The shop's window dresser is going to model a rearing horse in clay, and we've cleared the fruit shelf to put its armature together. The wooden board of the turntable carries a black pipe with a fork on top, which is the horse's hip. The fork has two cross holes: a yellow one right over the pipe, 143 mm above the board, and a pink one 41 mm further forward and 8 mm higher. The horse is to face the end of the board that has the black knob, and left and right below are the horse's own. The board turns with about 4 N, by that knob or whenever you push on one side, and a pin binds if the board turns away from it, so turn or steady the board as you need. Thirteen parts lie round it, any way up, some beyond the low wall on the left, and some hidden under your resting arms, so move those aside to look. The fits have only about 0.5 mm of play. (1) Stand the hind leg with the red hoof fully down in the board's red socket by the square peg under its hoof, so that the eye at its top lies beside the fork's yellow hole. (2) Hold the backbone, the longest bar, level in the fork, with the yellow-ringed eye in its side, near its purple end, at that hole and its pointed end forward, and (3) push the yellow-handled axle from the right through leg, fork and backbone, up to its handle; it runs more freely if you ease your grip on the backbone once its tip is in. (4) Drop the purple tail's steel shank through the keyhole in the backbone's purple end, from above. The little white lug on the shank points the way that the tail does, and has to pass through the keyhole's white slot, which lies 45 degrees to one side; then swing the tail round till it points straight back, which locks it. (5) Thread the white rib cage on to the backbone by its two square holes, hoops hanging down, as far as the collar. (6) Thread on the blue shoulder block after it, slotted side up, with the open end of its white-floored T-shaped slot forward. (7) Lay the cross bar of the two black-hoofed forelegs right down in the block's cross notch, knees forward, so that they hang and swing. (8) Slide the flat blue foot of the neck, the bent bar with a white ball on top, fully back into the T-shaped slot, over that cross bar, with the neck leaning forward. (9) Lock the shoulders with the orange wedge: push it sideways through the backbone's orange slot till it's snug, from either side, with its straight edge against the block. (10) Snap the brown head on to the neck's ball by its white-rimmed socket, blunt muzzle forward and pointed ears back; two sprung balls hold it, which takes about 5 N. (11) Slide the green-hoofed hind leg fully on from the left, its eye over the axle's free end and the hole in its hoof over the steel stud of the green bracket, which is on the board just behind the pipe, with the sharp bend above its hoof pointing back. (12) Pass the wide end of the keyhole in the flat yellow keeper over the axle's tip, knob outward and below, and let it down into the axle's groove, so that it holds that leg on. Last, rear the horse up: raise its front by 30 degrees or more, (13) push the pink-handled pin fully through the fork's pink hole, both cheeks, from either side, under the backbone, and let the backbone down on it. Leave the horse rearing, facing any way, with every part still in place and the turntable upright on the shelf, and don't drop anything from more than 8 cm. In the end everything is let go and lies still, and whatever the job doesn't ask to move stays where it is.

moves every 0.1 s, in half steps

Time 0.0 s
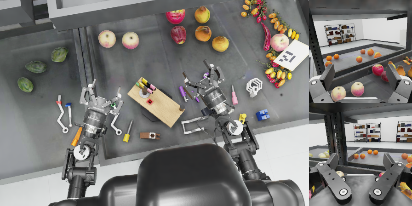C577 R533740340448486584585504553088e582732228 L458742324532487594405490530088e436732204

R516504502500504500500 L484502498500494500500
R534506503498510502500 L466506495498490498500
R570514504495520503500 L433512488497480495500e476490482
R594518506495524503500e539490486 L405514484497472495500e469486477
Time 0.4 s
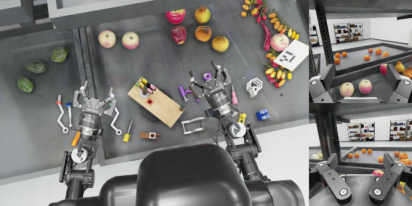C577 R543742341457487589589507544088e584732226 L447743323520487597402493519088e434731201

R623522502495532503500e547486481 L387520471496466497500
R634528496494534501500 L370522462496460497500
R640528487493536503500 L361522453495458495500
R644524483495538503500 L364520447495460495500e483482465
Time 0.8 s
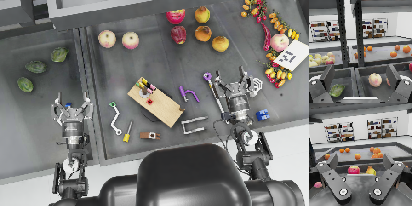C577 R571747340481489598597510520088e590729221 L420747315492490599400496491088e433728195

R644522473496538501500e525486469 L370516438496460497500e479480465
R644518467496536501500e529484470 L375514433496462499500
R637514460496534499500 L378512423496462499500
R638510456496536497500 L379508417498460502500
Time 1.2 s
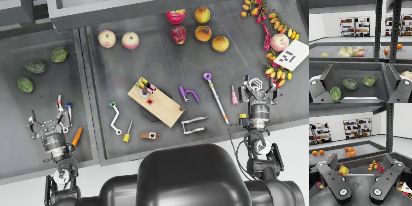C577 R600750334508492599599512493088e594727215 L394749301464492593407496463088e431725188

R637506448498536498500 L384504410498460502500
R636502442500536500500 L387502406498462500500e493480469
R633500435498536498500 L392496399498462502500e491478468
R630494430499536496500 L398492398497464504500
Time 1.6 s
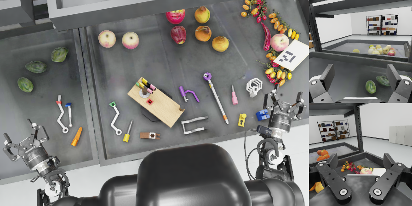C577 R628750321533493594594511467088e595725209 L371749282439492579421495439088e431722182

R627488424501534496500 L405488393499462504500
R621484421501534496500 L408484387499462504500
R606484425501530496500 L423486395499468504500
R591482433503526496500 L435484407499472504500
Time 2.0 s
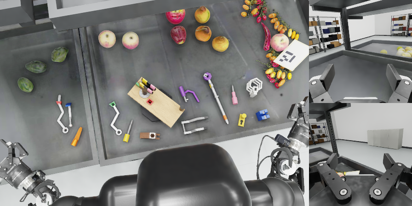C577 R652747306554491584584509447088e596722204 L353746260422490562439493421088e433719177

R564486453501518496500 L455488435500480502500
R541490468500512498500 L472492455500486502500
R518494485500506500500 L489496480500494502500
R505498495 L497498493
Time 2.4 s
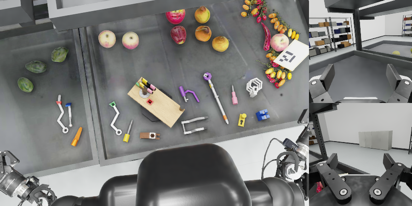C577 R659746300560490579580508441088e597721202 L348744253417489555446492416088e433718176

hold
hold
hold
L508496513499504504460
L514492526497510508460
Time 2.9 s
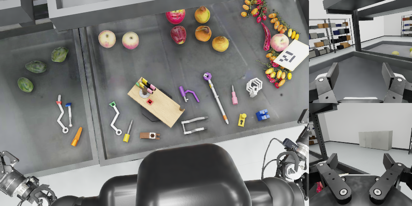C577 R659746300560490579580508441088e597721202 L349744254419488557444490418066e433718176

L532488557492520513460
L547482580489530521466
L566482599486538526478
L577482609483542530490
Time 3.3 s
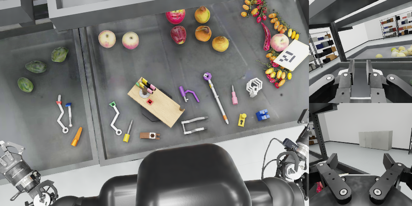C577 R659745300560490579580508441088e597721202 L360741271437483575430472434023e429718179

L589490608483546532500
L594496601481546534500
L602508590479546535500
L607516583476546537500
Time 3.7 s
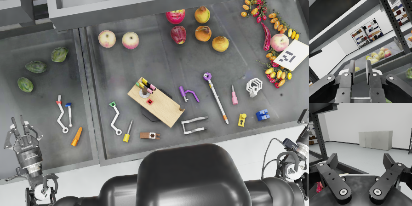C577 R659745300560490579580508441088e597721202 L381741291471484594423445467023e424719183

L611532571474546541500
L612540561473548545500
L608556547469548546500
L602566535467548548500
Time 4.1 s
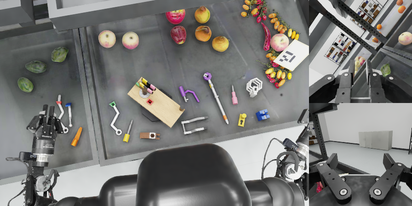C577 R659745300560490579580508441088e597721202 L405753302508504600442419508023e417718188

L590576520466546550500
L579580510468546552500
L561590497465544555500
L544592490465542555500
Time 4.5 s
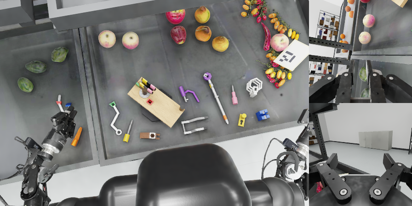C577 R659746300560490579580508441088e597721202 L421772302532538587485411544023e410715193

L521594481465538555500
L505594479465536557500
L480590475465534559500
L461584474465532561500
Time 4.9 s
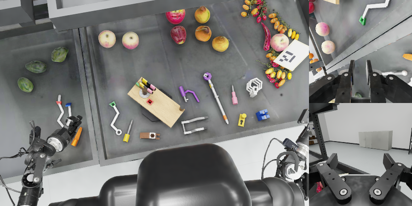C577 R659746300560490579580508441088e597721202 L420793295528573563535432564023e405713202

L437576476464526563500
L424566481466524564500
L416554492466522562500
L417546498467520560500
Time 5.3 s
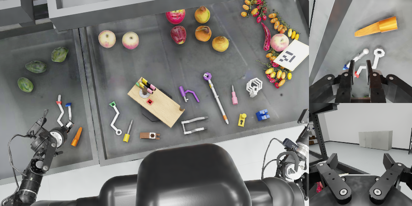C577 R659746300560490579580508441088e597721202 L402808289496593537569476568023e403714213

L438538511477516547500
L457534516483512534500
L476526515489506519500
L492520515495504507500
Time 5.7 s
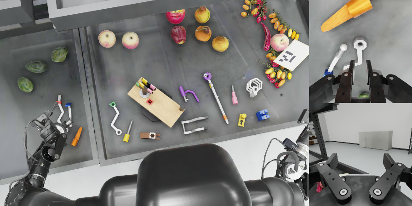C577 R659746300560490579580508441088e597721202 L394815291478594527577500564023e406717223

L499510510
L503502507
L501500504
hold
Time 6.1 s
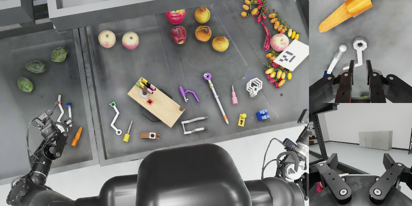C577 R659746300560490579580508441088e597721202 L393816291478594526577501564023e407717225

hold
L504500503
hold
hold
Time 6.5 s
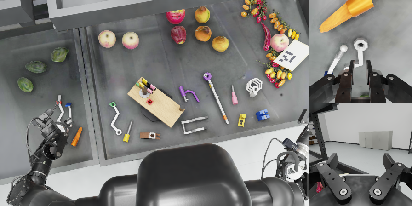C577 R659746300560490579580508441088e597721202 L394816291478594526577500563023e407717225

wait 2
L497506504
L495512505
L493524507
L491532509
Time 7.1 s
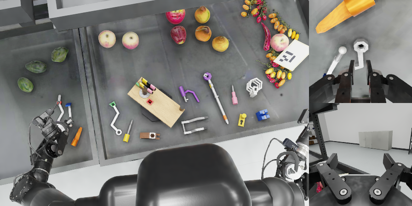C577 R659746300560490579580508441088e597721202 L393820293478594526578500563023e409718228

L491532509
L490530511
L493520507
L497510506
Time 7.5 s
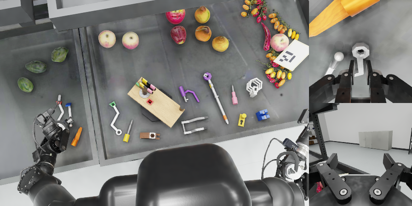C577 R659746300560490579580508441088e597721202 L391825294478594526577500563023e413720233

L498504502502498500478
L500502500502498500478
L498502498500500500489
L498502498500500500491
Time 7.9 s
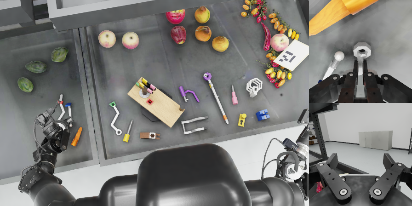C577 R659746300560490579580508441088e597721202 L391825295478594527577500563010e413720233

L498502498500500500491
L501502496500500500491
hold
hold
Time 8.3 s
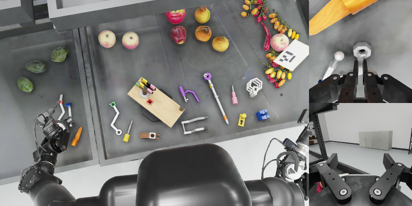C577 R659746300560490579580508441088e597721202 L391825295478594527577500563010e413720233

hold
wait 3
R490510502496496499460 L501492496
R477520505490492500460 L501484496
R450540511480484501460 L498464498503496496491
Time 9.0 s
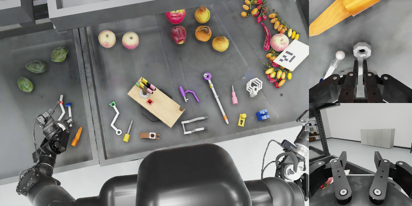C577 R655749301556495582583505444051e597720201 L392823294478594527577499564010e411719230

R431554516473478502465 L498448498503492494491
R412572517465472503478 L508434501509484483491
R400578519459466502490 L523426508516478472491
R396582521457466502500 L547428513518468460491
